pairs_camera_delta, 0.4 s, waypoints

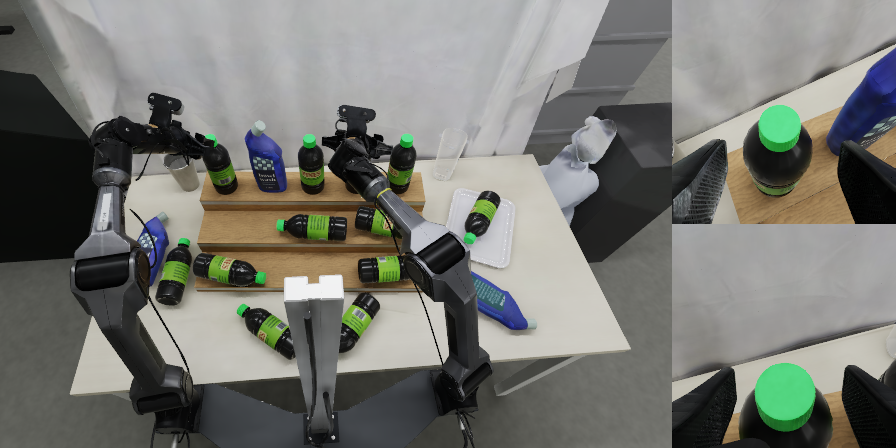R 61 -208 941, 17 -38 91, 98 17 -11, 61. L -325 -196 889, 31 -19 93, 91 35 -23, 63. Camera 976, 0 -56 -83

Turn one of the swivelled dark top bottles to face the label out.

R: position x=-12 y=+1 z=-1 rotation rx=+0.6 ry=-7.5 rz=-11.5 grip=+1 | L: position x=+0 y=+0 z=+0 rotation rx=-0.1 ry=+0.0 rz=+0.1 grip=-1
